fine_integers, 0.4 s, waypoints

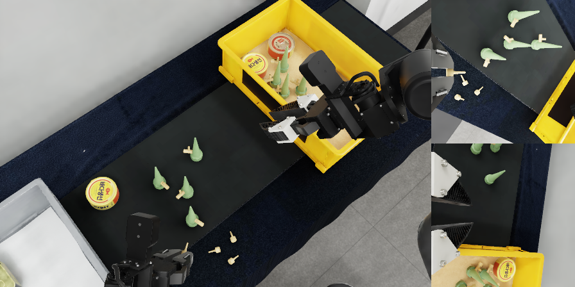R 513 -211 152, 59 13 -80, 18 -98 -3, 31. L 405 128 131, 17 -59 -79, -81 -54 23, 11. Camera 172 233 1117, 35 -29 -89, -64 -77 0
51340,-21113,15168,-28883,-2552,-9667,3137,40546,12763,13132,23317,-11289,5922,1130

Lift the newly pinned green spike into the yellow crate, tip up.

48535,-11015,13969,-27289,-6779,-9285,3156,39290,14572,18581,22823,-2728,5178,261
